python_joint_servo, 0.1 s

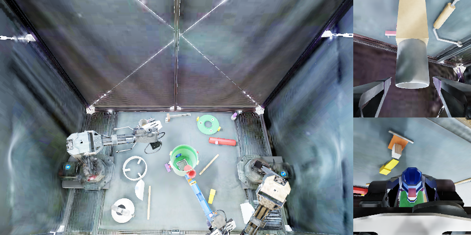R joints 60 25 7 -37 86 136, -244 -181 85, 62 32 -72, -45 89 1, 34. L joints 17 8 15 43 82 64, 244 186 175, 61 36 -71, -51 86 0, 62. Camera -248 10 1228, 45 -1 -89, 0 -100 1
right.servo_j([1.043, 0.439, 0.115, -0.641, 1.509, 2.373])
right.gripper.move(0.034)
left.servo_j([0.302, 0.146, 0.264, 0.752, 1.436, 1.109])
left.gripper.move(0.062)

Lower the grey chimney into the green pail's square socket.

right.gripper.move(0.000)
left.servo_j([0.314, 0.151, 0.280, 0.762, 1.414, 1.090])
left.gripper.move(0.063)
